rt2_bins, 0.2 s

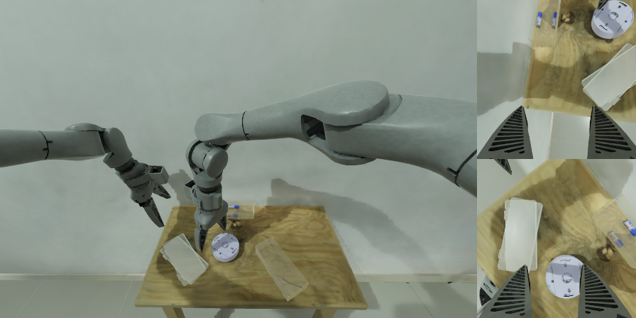R 454 125 85, 6 5 -100, 77 -64 1, 97. L 571 323 94, 15 -22 -96, -99 -9 -13, 119. Base. Camera 46 27 658, 84 1 -54, 0 -100 -1

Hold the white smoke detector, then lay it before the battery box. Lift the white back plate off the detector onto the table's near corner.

0 134 102 126 119 135 140 62 111 104 129 91 130 128 1 128 128 128
